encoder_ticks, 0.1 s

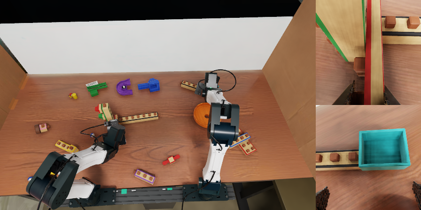R joints -7 116 81 -12 9 17, 524 -350 98, 63 -26 -73, -41 -91 -2, 89. L joints -30 77 23 5 -24 -28, 296 168 52, 72 8 -69, 12 -99 1, 27. Camera -150 -30 964, 56 -2 -83, -4 -100 0
1972,3373,2969,1906,2148,2236,89,1708,2921,2307,2106,1773,1729,27

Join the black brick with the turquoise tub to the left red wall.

1960,3371,2980,1912,2165,2234,89,1708,2921,2307,2106,1773,1729,0
